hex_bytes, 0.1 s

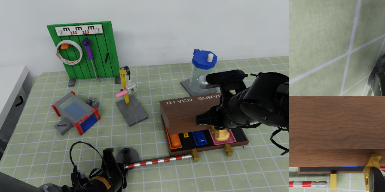R 164 438 300, -6 89 45, 99 -1 14, 16. L -87 563 231, 25 72 65, -12 -64 76, 10. Camera 588, -4 75 66, 100 5 0

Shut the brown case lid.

77C8018587FB7F1801FFF800800800800800800FFF
